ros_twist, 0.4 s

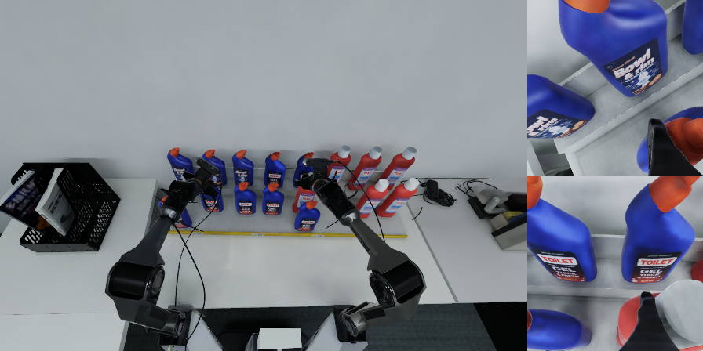R 442 -181 273, 74 0 -67, 1 -100 1, 39. L 450 221 238, 70 -8 -71, -45 -82 -35, 30. Camera -71 30 947, 62 -4 -79, -2 -100 3

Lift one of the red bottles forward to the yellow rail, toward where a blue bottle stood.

right_twist: {linear: {x: -0.001, y: -0.005, z: -0.002}, angular: {x: 0.00, y: 0.00, z: 0.00}}
right_gripper: {position: 0.000}
left_twist: {linear: {x: -0.001, y: 0.000, z: -0.001}, angular: {x: 0.00, y: -0.01, z: 0.00}}
left_gripper: {position: 0.000}
